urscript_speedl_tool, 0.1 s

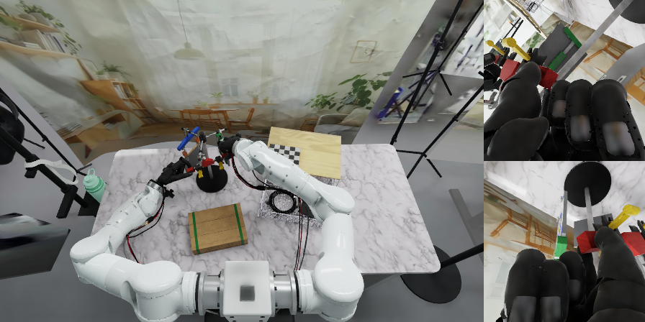R -98 969 681, -55 83 -11, 14 -4 -99, 14, tips 7 -130 190, 20 -144 183, 11 -119 114, 15 -111 103, 21 -115 96. L -254 1033 653, 97 19 13, -13 -4 99, 14, tips -22 143 198, -15 154 196, -11 118 119, -7 115 105, 2 117 92. Camera 1290, -2 83 56, 100 3 0

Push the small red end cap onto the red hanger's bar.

speedl(in_tool([0.000, 0.005, 0.000, 0.00, 0.00, 0.00]), a=5) # right
rq_move(255) # right
set_thumb([0.000, 0.000, 0.000]) # right
set_index([0.000, 0.000, 0.000]) # right
set_middle([0.000, 0.000, 0.000]) # right
set_ring([0.000, 0.000, 0.000]) # right
set_little([0.000, 0.000, 0.000]) # right
speedl(in_tool([0.000, 0.000, 0.000, 0.00, 0.00, 0.00]), a=5) # left
rq_move(255) # left
set_thumb([0.000, 0.000, 0.000]) # left
set_index([0.000, 0.000, 0.000]) # left
set_middle([0.000, 0.000, 0.000]) # left
set_ring([0.000, 0.000, 0.000]) # left
set_little([0.000, 0.000, 0.000]) # left
